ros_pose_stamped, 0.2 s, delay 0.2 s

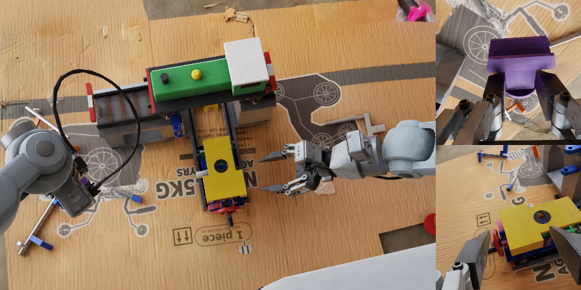R 307 -75 184, 15 83 -53, 96 -25 -11, 60. L 380 310 185, 13 9 -99, -46 89 2, 26. Camera 110 65 1206, 26 -6 -96, -22 -98 0
right_pose: {position: {x: 0.3069, y: -0.0747, z: 0.1840}, orientation: {x: -0.708, y: -0.515, z: -0.349, w: 0.334}}
right_gripper: {position: 0.0602}
left_pose: {position: {x: 0.3801, y: 0.3100, z: 0.1847}, orientation: {x: -0.237, y: 0.968, z: 0.027, w: 0.074}}
left_gripper: {position: 0.0260}

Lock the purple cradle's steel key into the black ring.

right_pose: {position: {x: 0.2946, y: -0.0650, z: 0.1968}, orientation: {x: -0.655, y: -0.583, z: -0.379, w: 0.297}}
right_gripper: {position: 0.0601}
left_pose: {position: {x: 0.3605, y: 0.2550, z: 0.2139}, orientation: {x: -0.221, y: 0.975, z: -0.001, w: 0.022}}
left_gripper: {position: 0.0000}
